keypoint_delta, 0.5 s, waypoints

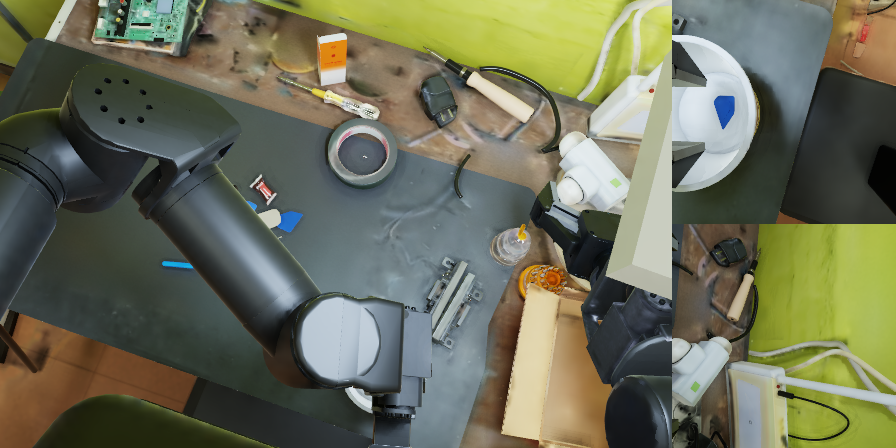R 293 649 216, 17 59 79, 98 1 -21, 107. L 60 804 30, -1 100 0, -100 -1 7, 42. Camera 873, 0 96 27, 100 0 0

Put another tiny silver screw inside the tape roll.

L500464501506501500497501501
